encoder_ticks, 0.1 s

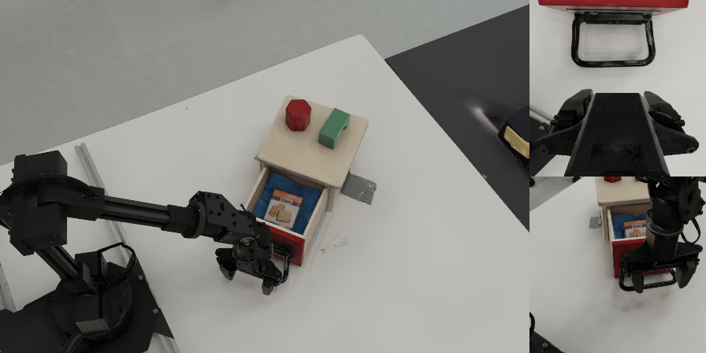R joints -16 -7 40 1 54 -58, 224 -65 92, 1 -1 -100, 67 -74 2, 55. Camera 98 -405 977, 21 48 -85, 91 -42 -1
1868,1973,2507,2059,2664,1383,55

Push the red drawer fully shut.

1865,2010,2533,2064,2614,1378,56
